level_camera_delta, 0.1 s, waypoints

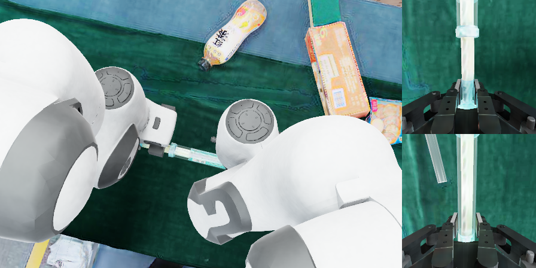R 70 1009 186, 0 100 -1, -25 -1 -97, 25. L -134 1010 238, -1 100 0, -25 -1 -97, 17. Camera 1105, 0 97 24, 100 0 0

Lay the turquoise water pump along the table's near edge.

R480500440500504500475 L480500440500504499483
